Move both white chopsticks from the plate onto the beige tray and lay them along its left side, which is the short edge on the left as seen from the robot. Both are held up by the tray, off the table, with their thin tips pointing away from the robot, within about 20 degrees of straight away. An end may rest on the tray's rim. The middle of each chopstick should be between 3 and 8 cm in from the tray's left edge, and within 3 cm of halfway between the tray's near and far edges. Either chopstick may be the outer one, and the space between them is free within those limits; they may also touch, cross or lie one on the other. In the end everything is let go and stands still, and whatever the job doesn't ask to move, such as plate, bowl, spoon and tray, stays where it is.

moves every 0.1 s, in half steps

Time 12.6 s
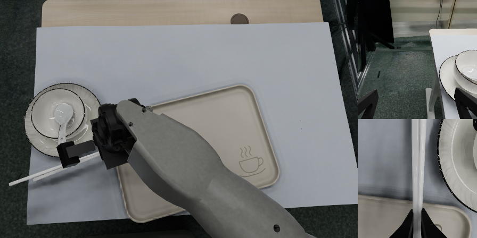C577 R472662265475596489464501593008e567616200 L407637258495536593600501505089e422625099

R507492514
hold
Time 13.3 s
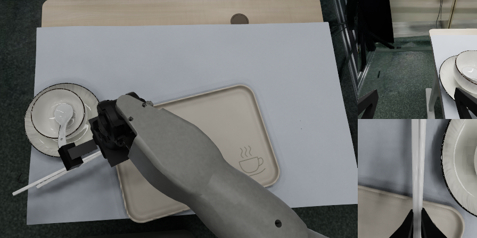C577 R472661265475596487453500588008e567615201 L407637258495536593600501505089e422625099

R513496519502460500492e513462547
R511496517502460500492e517458551
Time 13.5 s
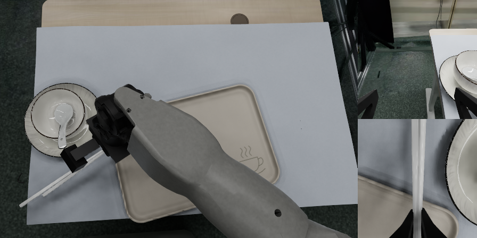C577 R472661266477596484441499580009e567613205 L407637258495536593600501505089e422625099

R517494521502462498492
R519494527502464498492
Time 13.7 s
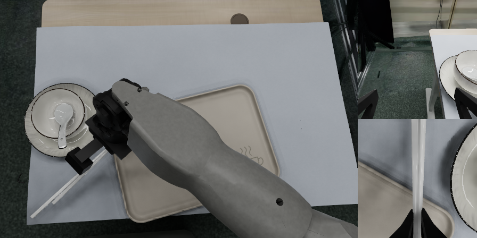C577 R473661267480596481429499571009e569609210 L407637258495536593600501505089e422625099

R515498519500462500492
R509502511500460500492e506462542
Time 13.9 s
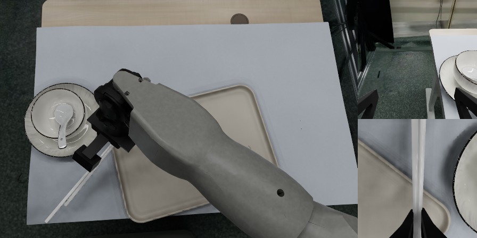C577 R475661269483596478418499558009e568606213 L407637258495536593600501505089e422625099

R509504511500460500492e506458544
R511500519502458498492
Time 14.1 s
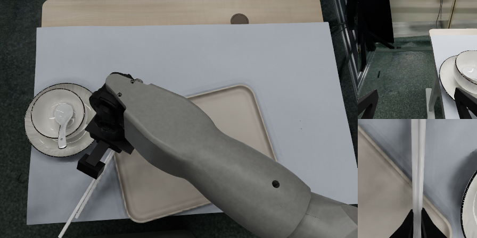C577 R475663267487596475410500544009e569603217 L407637258495536593600501505089e422625099

R514492531504462500492
R511498523502462500492
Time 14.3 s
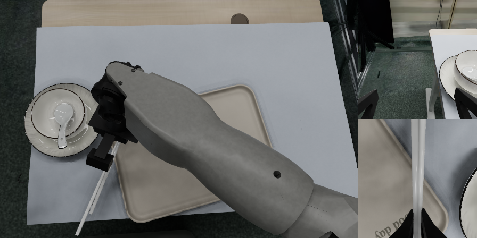C577 R477662272491596475405499532009e568600220 L407637258495536593600501505089e422625099

R507506512500460500492e498462540
R506510508500460500492e498456542
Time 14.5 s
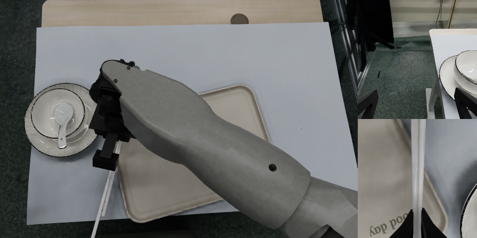C577 R478664270495596473401500517009e568598222 L407637258495536593600501505089e422625099

R511508515500458500492
R512498531504462500492
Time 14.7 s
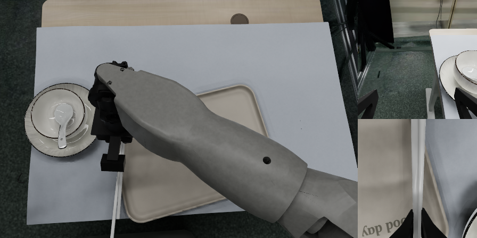C577 R479665271498596472400499502009e567595225 L407637258495536593600501505089e422625099

R509502527502462500492
R505514512500462498492e490458537
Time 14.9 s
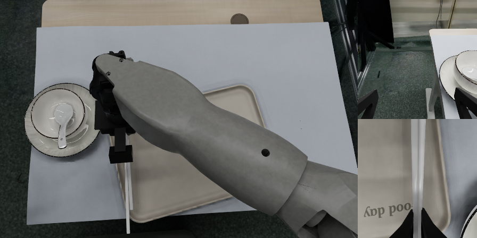C577 R480665275501597474400499492009e566594227 L407637258495536593600501505089e422625099

R502518504500468500492e492454540
R505510510502474500492e496456536
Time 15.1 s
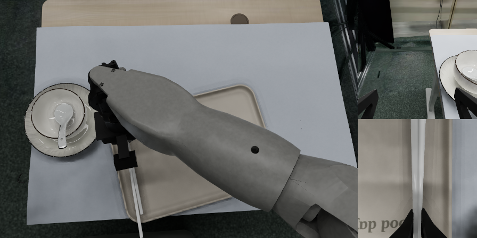C577 R480670271506596472403500478009e565589231 L407637258495536593600501505089e422625099

R505496524504488500492
R501498522
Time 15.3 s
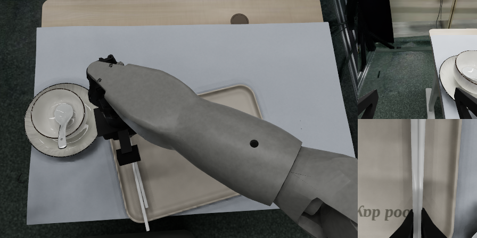C577 R481669274507596474403500474009e565587233 L407637258495536593600501505089e422625099

R500512506
R498516494e495486510
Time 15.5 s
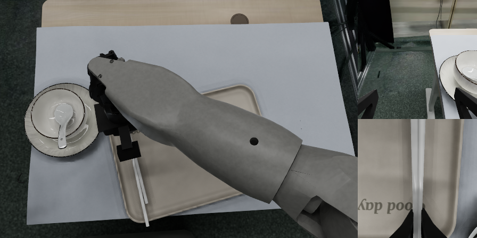C577 R480669275506597475403500475009e565587233 L407637258495536593600501505089e422625099

R498512492e497484512
hold
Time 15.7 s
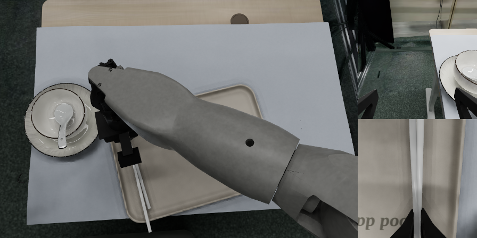C577 R480671273507596473404499474008e565586234 L407637258495536593600501505089e422625099

R499492512
R500496508
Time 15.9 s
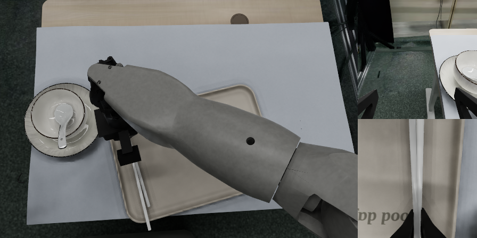C577 R480671274506596473403499474008e565585234 L407637258495536593600501505089e422625099

R502498504
hold
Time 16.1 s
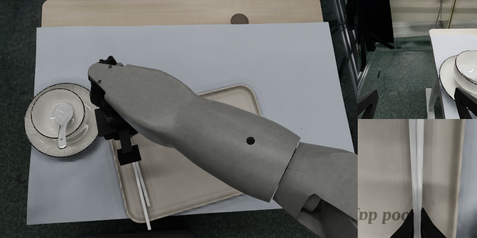C577 R480671274506596474403499474008e565585234 L407637258495536593600501505089e422625099

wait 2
R500500502
R498500504
R500500504500500500515
R498500502500498500515
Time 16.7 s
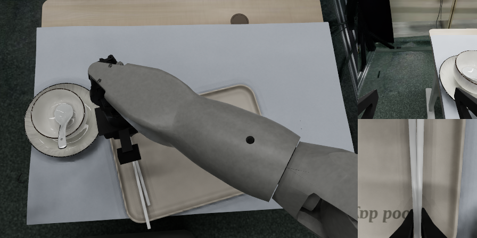C577 R480671274506596474403500475014e564585234 L407637258495536593600501505089e422625099

R498500500500498500512
hold
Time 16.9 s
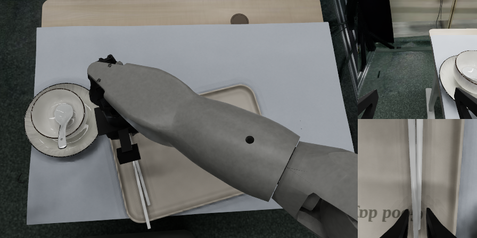C577 R480671275506596474403500475020e564585234 L407637258495536593600501505089e422625099

hold
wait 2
R500478500500500500506
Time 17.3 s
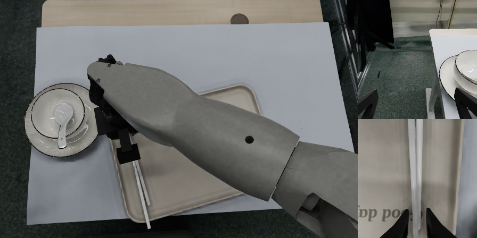C577 R480671275507596474403500474021e564585234 L407637258495536593600501505089e422625099

R500456500500500500506
R500424504500502502522
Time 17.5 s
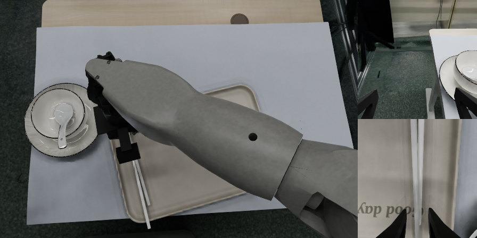C577 R481668274508596473403500474025e565584235 L407637258495536593600501505089e422625099

R500400504500502502519
R502430506502500502511e521454517
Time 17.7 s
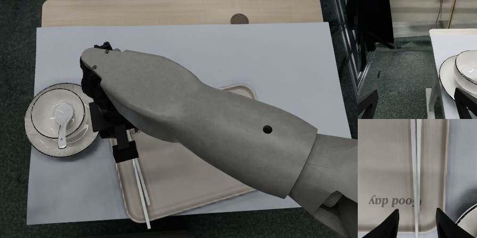C577 R480657275507596473403499474043e567579237 L407637258495536593600501505089e422625099

R502470508e509472511
R502498502
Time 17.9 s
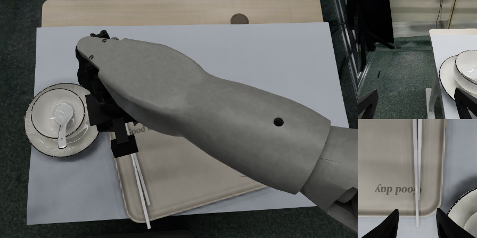C577 R480653277506597475404499474043e568575238 L407637258495536593600501505089e422625099

R503508490
R501508490
